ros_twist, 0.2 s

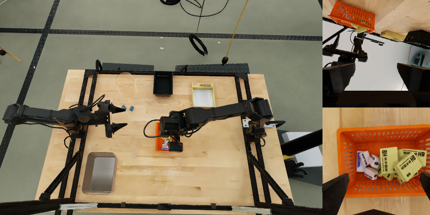R -47 -20 110, -1 31 -95, 100 -2 -2, 80. L 28 206 144, 17 -96 -21, 94 22 -26, 80. Camera -295 25 1009, 40 0 -92, 2 -100 0

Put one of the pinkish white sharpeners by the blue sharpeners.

right_twist: {linear: {x: 0.006, y: 0.022, z: -0.045}, angular: {x: -0.16, y: -0.07, z: -0.04}}
right_gripper: {position: 0.080}
left_twist: {linear: {x: 0.000, y: 0.000, z: 0.000}, angular: {x: 0.00, y: 0.00, z: 0.00}}
left_gripper: {position: 0.080}
